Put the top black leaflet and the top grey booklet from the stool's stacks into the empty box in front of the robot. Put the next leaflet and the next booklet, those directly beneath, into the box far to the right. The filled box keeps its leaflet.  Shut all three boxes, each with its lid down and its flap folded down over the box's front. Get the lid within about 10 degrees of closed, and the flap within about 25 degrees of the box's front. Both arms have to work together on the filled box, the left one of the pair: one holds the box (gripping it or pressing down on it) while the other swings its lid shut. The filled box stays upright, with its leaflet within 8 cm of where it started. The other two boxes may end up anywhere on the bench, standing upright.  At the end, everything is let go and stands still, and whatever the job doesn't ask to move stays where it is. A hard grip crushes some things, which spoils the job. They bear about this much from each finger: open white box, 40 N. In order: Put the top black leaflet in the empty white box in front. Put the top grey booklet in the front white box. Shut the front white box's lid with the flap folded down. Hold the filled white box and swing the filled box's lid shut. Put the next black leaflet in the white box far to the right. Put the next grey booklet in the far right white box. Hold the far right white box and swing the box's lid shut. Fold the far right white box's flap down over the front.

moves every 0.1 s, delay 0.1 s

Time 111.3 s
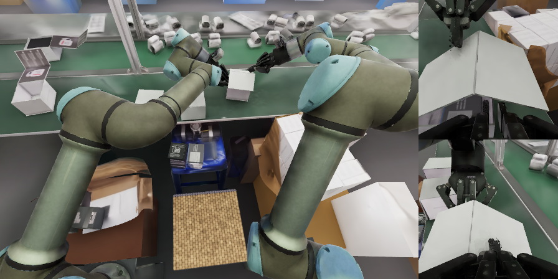C558 R553645437424564510514501599000 L535660426575565489485500401014

R501500497 L490491502
R500502494 L489490502
R499505492 L488492502
R499507490 L484491503
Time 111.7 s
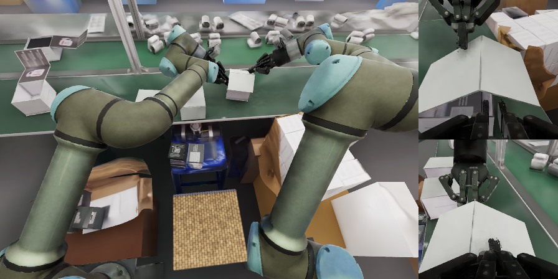C558 R553646435424564510514501599000 L530657427575565489485500401014

R499508490 L485491503
R499507489 L485490503
R499507489 L485489503
R499507489 L485489503
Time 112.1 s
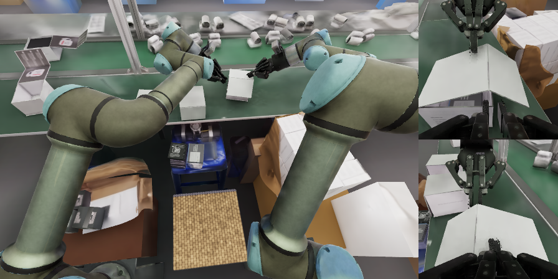C558 R552649432424564510514501599000 L525654427575565488485499401014

R499508489 L485489503
R499505492 L489492503
R499505491 L494494502
R499505489 L498496501
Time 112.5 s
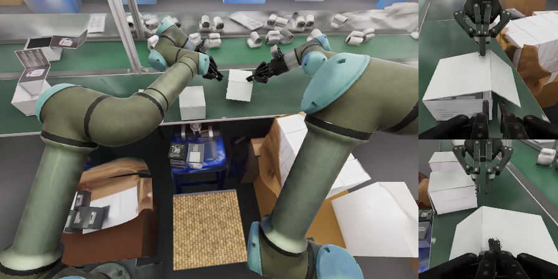C558 R552652428424564510514501599000 L521652428575565488485499401014

R499507485 L499497500
R499507485 L499496500
R498507485 L499496500
R498507486 L499497500
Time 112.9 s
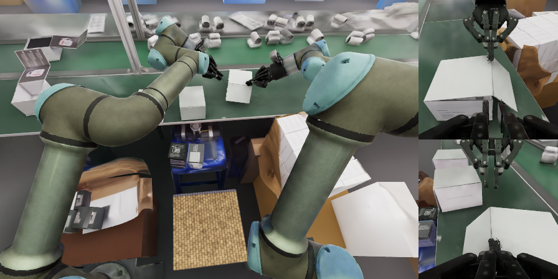C558 R551655423424564510514501599000 L520651428575565488485500401014

R499506487 L499498501
R499508489 L499498501
R499510490 L500498501
R499513491
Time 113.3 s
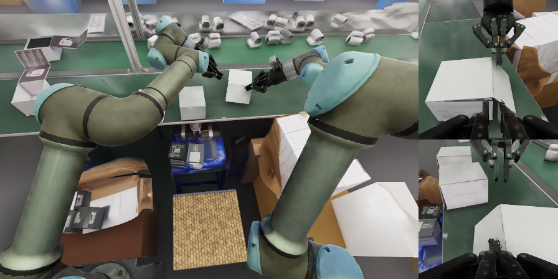C558 R551657419424564510514501599000 L520650428576565489485500401014

R500513491 L500499500
R500513491
R499513490 L500499500
R499513490 L500498500
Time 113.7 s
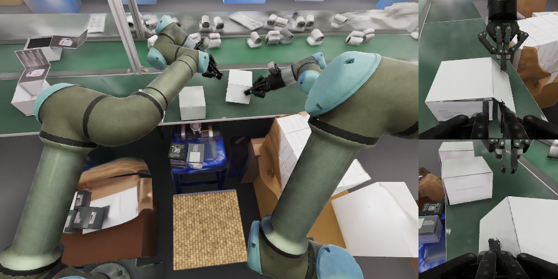C558 R550663416424564510514500599000 L520650428576565489485500401014

R499513490 L500498500
R501513497 L500497500
R501514503 L500497500
R502516507 L500498500
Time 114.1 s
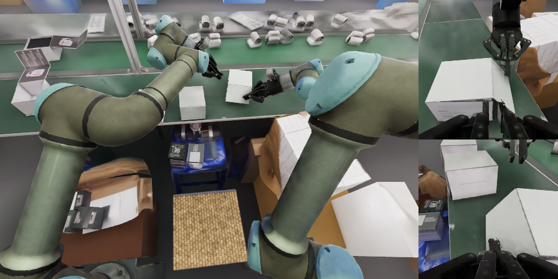C558 R550668414424564510514500599000 L520649428576565489485500401014

R502515507 L500498500
R501515507
R501515507
R500515507 L500499500
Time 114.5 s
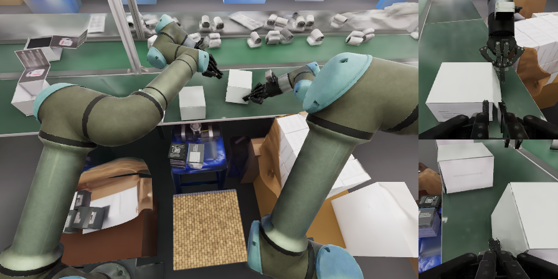C558 R551672416424564510514500599000 L520649428576565489485500401014

R500515507 L500498500
R500510505
R504501500
R507493495
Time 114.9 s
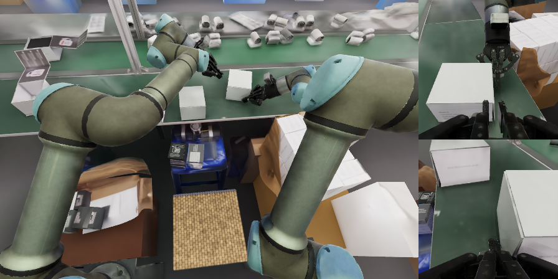C558 R551678418424564510514501599000 L520648428576565489485500401014

R510488493 L500499500
R511488493
R510488494 L500498500
R510490494
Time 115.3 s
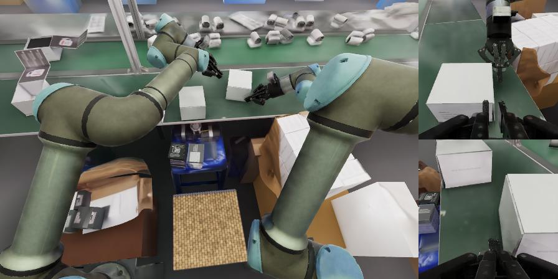C558 R553675417424564510514501599000 L520648428576565489485500401014

R508491494
R508492495
R507492495 L500499500
R506493496
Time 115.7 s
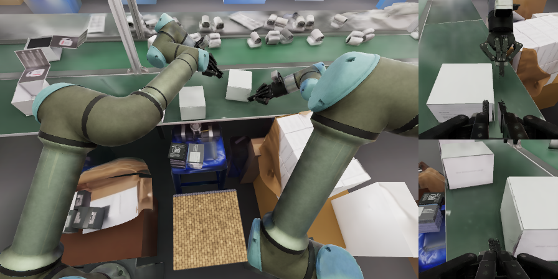C558 R557671415424564510514501599000 L520648428576565489485500401014

R505494496
R506492497500500499540 L500496500500500500530
R507488497500500499540 L500492500500500500530
R508485497500500500540 L500489500500500500529
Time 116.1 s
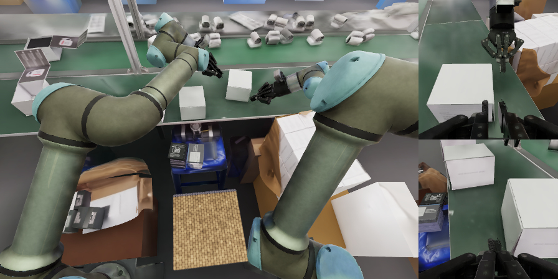C558 R559669414424564510514501599008 L520647428576565489485500401022

R509484498501500500530 L500489500500500500516
R507487498501500500518 L500492500
R504492499501500499505 L500496500
R501497499
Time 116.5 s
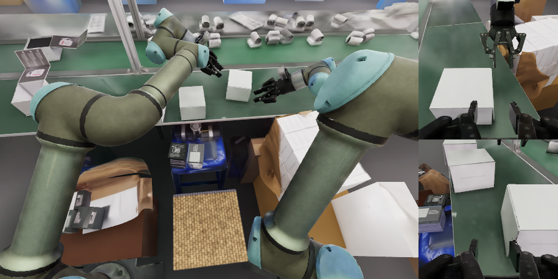C558 R561664413424564510514500599045 L520644428576565489485500401045

R501499500
hold
hold
hold
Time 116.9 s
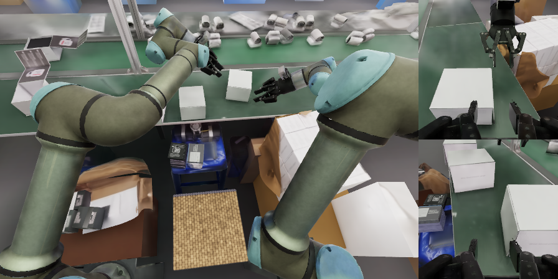C558 R561664413424564511514500599045 L520643428576565489485500401045

hold
hold
hold
hold
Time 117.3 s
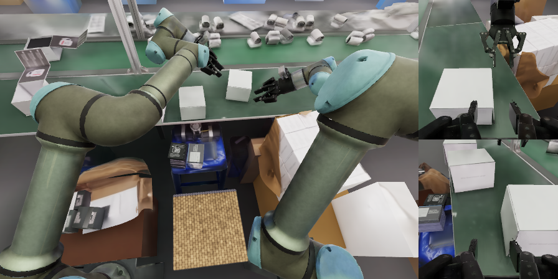C558 R562664413424564511514500599045 L520643428576565489485500401045

hold
hold
hold
hold
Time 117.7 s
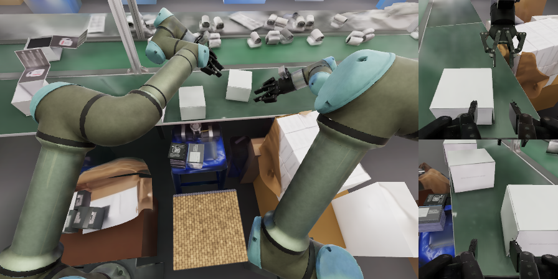C558 R561664413424564511514500599045 L520643428576565489485500401045

hold
hold
hold
hold
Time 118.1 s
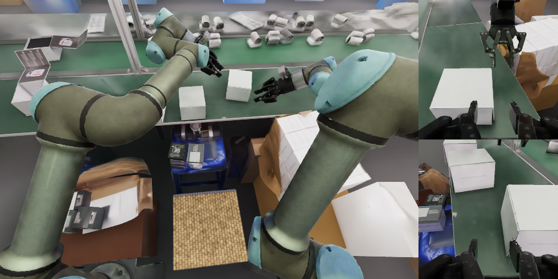C558 R561664413424564511514500599045 L520643428576565489485500401045

done
